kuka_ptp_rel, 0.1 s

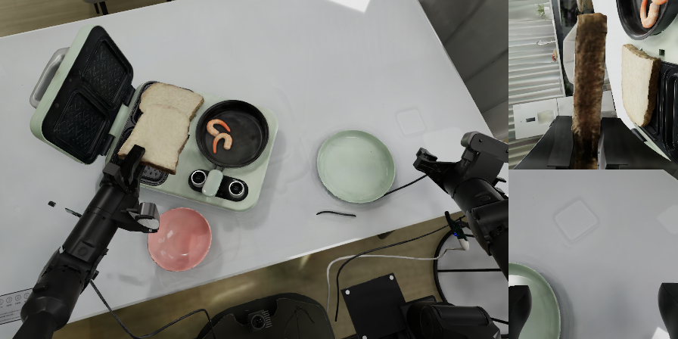R joints -16 64 -30 -27 18 46, 270 -400 135, 60 -34 -72, -58 -81 -10, 83. L joints 0 94 -40 49 -50 66, 416 172 182, 80 -56 -20, -10 21 -97, 13. Camera 149 24 762, 31 -8 -95, -26 -97 0

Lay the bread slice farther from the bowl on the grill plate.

R: GRIP(83.2)
L: PTP_REL {A1 1.09, A2 1.36, A3 0.09, A4 -0.42, A5 -0.28, A6 0.46}
L: GRIP(0.6)
